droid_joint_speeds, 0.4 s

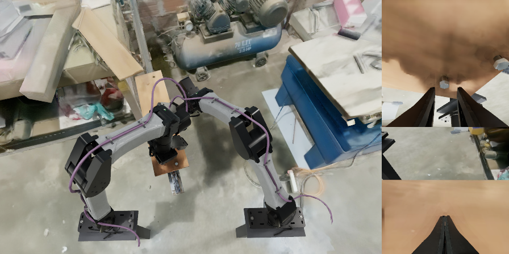R joints 35 137 110 -36 -52 -57, 364 108 814, -23 81 -54, 96 27 -1, 0. L joints -45 107 83 -80 -1 10, 206 109 822, -16 18 -97, -82 -58 3, 25. Camera -90 -15 1625, 47 1 -88, -2 -100 -2

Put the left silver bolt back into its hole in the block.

[-0.04, -0.05, 0.32, -0.46, 0.02, -0.07, 0.85, 0.03, -0.49, -0.28, 0.20, 0.04, 0.05, 0.45]
